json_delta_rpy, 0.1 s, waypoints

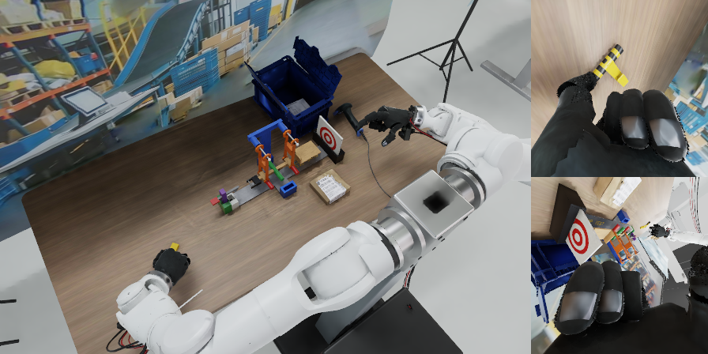R 307 -267 216, -23 93 -29, -96 -27 -8, 73, tips -44 -97 194, -37 -194 194, -19 -128 102, 4 -122 105, 16 -120 95. L 368 471 58, 26 9 -96, 61 -78 9, 39, tips -24 109 195, -24 163 199, -21 118 118, -1 114 120, 10 115 110. Camera -109 453 1187, 43 -31 -85, -58 -81 0

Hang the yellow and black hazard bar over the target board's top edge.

{"right": {"position": {"x": -0.6, "y": 0.2, "z": 0.8}, "rotation": {"roll": -0.3, "pitch": 0.1, "yaw": 0.1}, "grip": 0.77, "thumb": {"thumb_x": 0.0, "thumb_y": 0.3, "thumb_z": 0.0}, "index": {"index_x": -0.1, "index_y": -0.1, "index_z": 0.0}}, "left": {"position": {"x": 0.0, "y": 0.0, "z": -15.0}, "rotation": {"roll": 0.1, "pitch": 0.0, "yaw": 0.0}, "grip": 0.33, "thumb": {"thumb_x": 1.3, "thumb_y": 1.1, "thumb_z": -0.3}, "index": {"index_x": 0.2, "index_y": -0.3, "index_z": -0.1}, "ring": {"ring_x": 0.0, "ring_y": 0.0, "ring_z": 0.1}, "little": {"little_x": 0.1, "little_y": 0.0, "little_z": 0.1}}}
